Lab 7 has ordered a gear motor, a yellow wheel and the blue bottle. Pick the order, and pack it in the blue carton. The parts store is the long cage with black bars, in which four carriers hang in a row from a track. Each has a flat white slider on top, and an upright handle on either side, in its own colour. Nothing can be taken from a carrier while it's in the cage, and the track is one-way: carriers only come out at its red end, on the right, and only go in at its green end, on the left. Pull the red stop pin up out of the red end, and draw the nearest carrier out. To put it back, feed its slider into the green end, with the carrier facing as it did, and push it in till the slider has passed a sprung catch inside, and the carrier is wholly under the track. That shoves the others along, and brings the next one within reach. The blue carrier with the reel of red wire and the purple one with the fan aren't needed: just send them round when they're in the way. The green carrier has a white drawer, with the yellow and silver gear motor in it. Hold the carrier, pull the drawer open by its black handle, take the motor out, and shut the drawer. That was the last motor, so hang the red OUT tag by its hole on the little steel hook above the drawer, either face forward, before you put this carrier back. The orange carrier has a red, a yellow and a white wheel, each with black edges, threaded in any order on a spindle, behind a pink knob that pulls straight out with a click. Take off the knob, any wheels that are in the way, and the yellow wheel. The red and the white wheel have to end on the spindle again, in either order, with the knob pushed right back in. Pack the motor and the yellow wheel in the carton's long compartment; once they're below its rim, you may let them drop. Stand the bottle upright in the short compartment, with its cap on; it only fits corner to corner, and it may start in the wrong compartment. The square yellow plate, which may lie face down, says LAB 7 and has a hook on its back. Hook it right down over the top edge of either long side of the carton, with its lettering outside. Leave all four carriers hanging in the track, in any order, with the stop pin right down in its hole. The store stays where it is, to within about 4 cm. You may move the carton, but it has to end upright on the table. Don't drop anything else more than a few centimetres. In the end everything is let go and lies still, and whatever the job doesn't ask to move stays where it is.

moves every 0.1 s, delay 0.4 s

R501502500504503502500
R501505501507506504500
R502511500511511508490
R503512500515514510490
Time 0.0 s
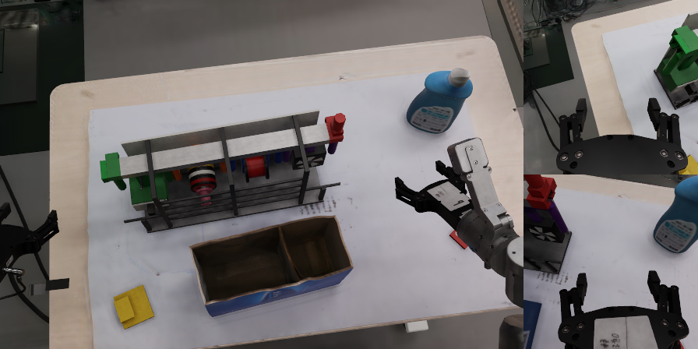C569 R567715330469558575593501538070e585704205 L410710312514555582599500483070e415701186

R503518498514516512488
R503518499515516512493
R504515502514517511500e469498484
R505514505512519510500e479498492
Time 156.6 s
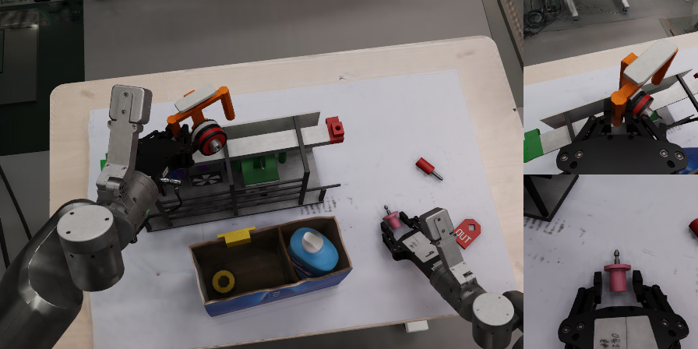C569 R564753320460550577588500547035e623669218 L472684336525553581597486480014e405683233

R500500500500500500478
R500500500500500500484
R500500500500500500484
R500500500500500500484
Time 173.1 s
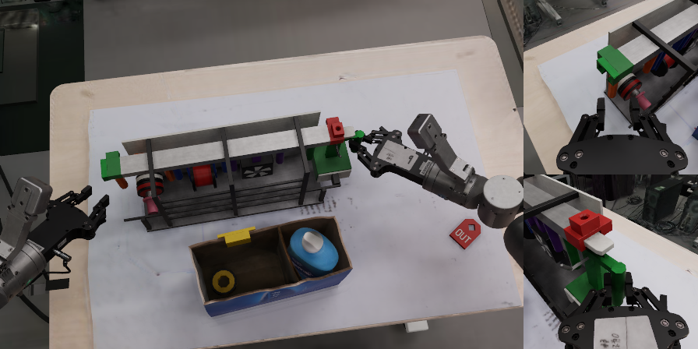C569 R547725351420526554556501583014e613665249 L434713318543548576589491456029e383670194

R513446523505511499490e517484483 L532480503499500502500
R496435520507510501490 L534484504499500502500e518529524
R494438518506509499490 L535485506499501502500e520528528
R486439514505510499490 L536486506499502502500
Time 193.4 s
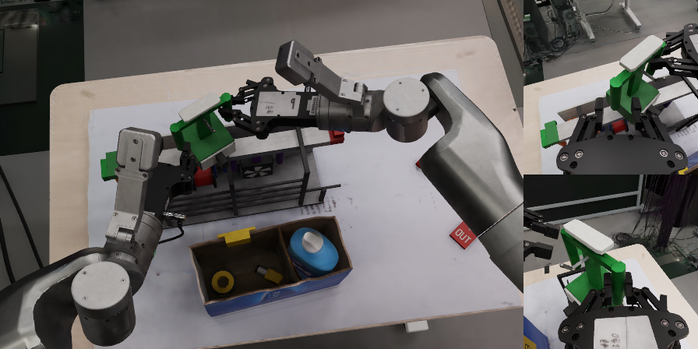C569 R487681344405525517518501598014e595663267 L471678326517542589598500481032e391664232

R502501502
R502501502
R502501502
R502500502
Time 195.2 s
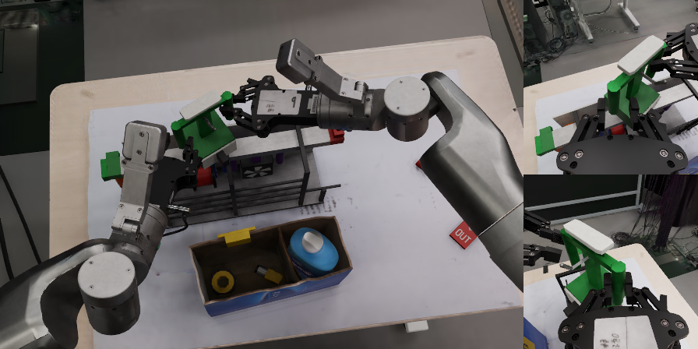C569 R488682345405525518518501598014e595663267 L472680330518542589598500480027e392665233

L500503508
L500503507
L499502504
L499500502
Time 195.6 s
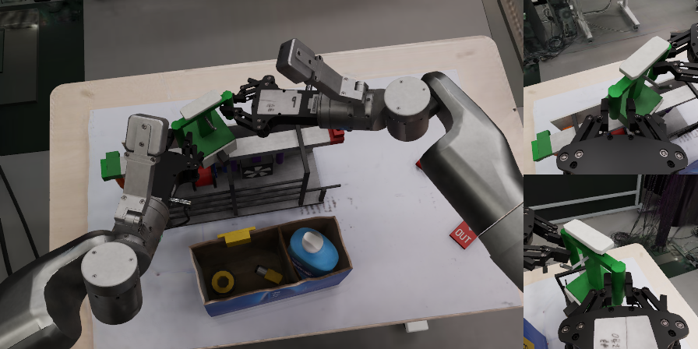C569 R488682345405525518519501598014e595663267 L473682333518543589598499480019e393665235

L499500501500499500482
L498500501500499500482
L500500501500500500487
L500500501500500500487
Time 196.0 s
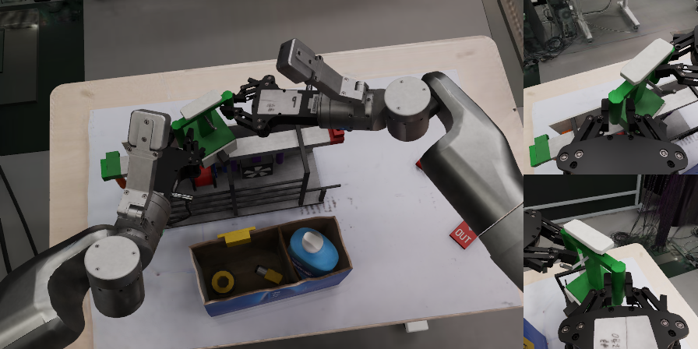C569 R488682345405525518519501598014e595663267 L473683334518543589598499480019e394666235

L500500501500500500487
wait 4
R500500500500500500514
R500500500500500500511
R500500500500500500508
hold
hold
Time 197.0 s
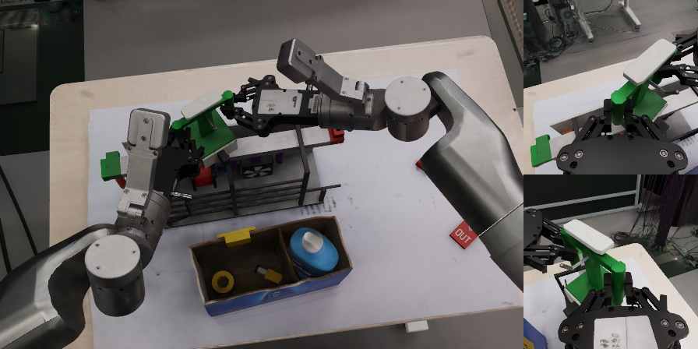C569 R488682345405525518519501598015e595663267 L473683334517543589598500481014e394666235

hold
R509498499
R517496497
R533503493498502497500
R543510489496503493500
R550522487493506489506
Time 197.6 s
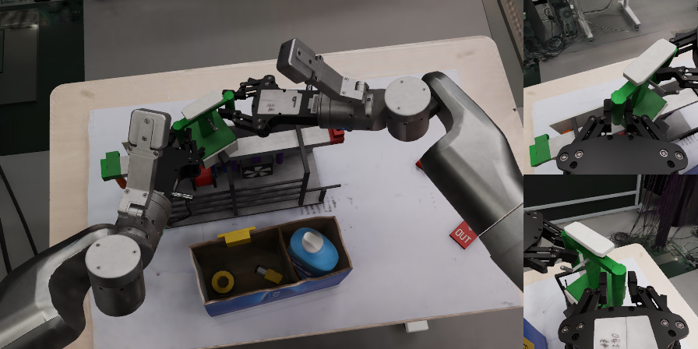C569 R489681345405525517518501598024e597662266 L473683334518543589598499481014e394666235

R551530485492508486506
R550535483491508485509
R550535483491507485506e521495475
R550534484491507485508e518496476
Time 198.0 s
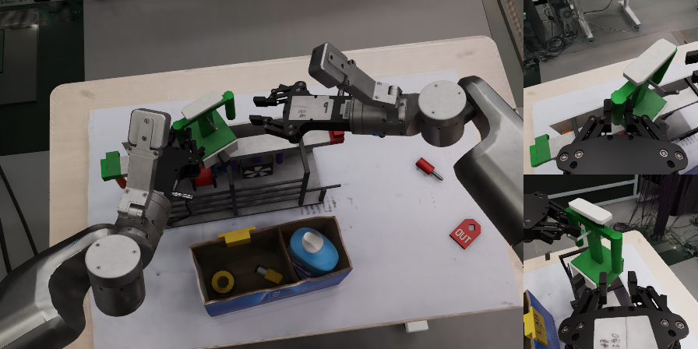C569 R505684342408534521523504597025e606659260 L473683334518543589598500481014e394666235

R550532484491508486506
R550532484492508486508
R551534484491508485506
R550535483491507485508
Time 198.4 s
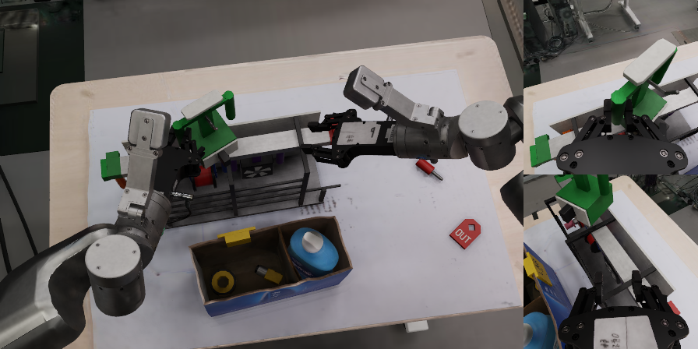C569 R525699336421556524535509593035e615655251 L473683334517543589598500481014e394666235

R550533483491507485506
R550533483491508485508
R550532483491508486506
R550533483491508486508
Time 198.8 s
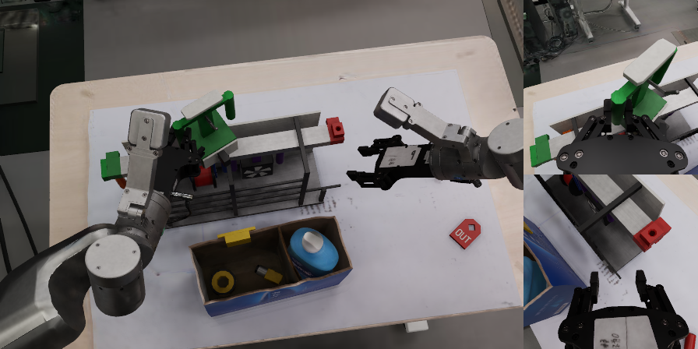C569 R546711331438574525547511587045e621652244 L473683334517543589598500481014e394666235

R551534483491508485505
R551533483491508485508
R551533482491508485506e500506497
R551533482491508485508e499508499
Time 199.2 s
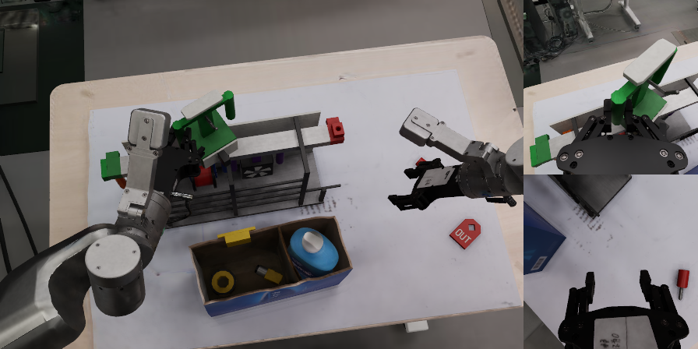C569 R567724325458588521559509580055e623650239 L473683334517543589598500481014e394666235

R548533482490508486505
R538526486492506489506
R528520489494504492500
R514511494497502496500
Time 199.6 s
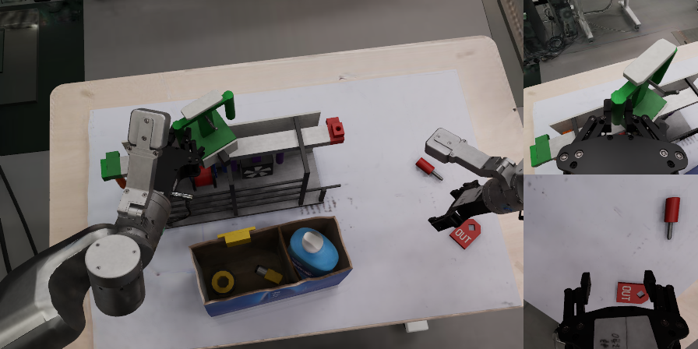C569 R588738319481597514569503572064e624650238 L473683334517543589598500481014e394666235

R504505497
R501502499
R501502499
R501501499
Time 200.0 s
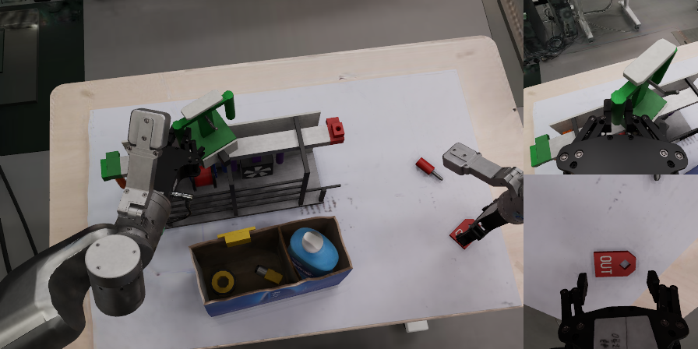C569 R600745315494600507574500567069e623652239 L473683334517543589598500481014e394666235

R501501499
R501501499
R501502498
R501502498
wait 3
R500508499
R500514498
R499515497
R500513498
R500510499
R500509499
